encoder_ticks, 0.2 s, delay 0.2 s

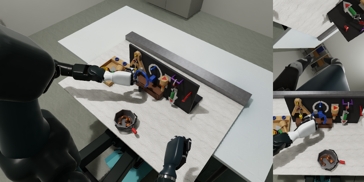R joints 13 -81 -6 -41 -79 4 6, 380 -352 255, 89 -8 -46, 34 78 52, 23, tips -6 70 200, 0 112 197, -12 80 139, -35 88 135, -57 99 133. L joints -59 41 -63 1 118 -7 9, 567 71 182, 94 -3 -34, 2 -99 13, 10, tips -15 88 186, -7 153 171, 5 111 123, 28 117 119, 51 127 115. Camera 28 -422 942, 47 43 -77, 67 -74 0
2192,1126,1983,1582,1148,2098,2120,23,-6,70,200,0,112,197,-12,80,139,-35,88,135,-57,99,133,1372,2519,1336,2056,3393,1964,2148,10,-15,88,186,-7,153,171,5,111,123,28,117,119,51,127,115

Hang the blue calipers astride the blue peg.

2186,1124,1983,1583,1152,2098,2123,25,-6,71,200,0,111,197,-12,80,139,-35,88,135,-57,99,133,1288,2501,1258,2145,3442,1977,2191,0,-15,87,186,-7,153,171,5,111,123,28,117,119,51,127,115
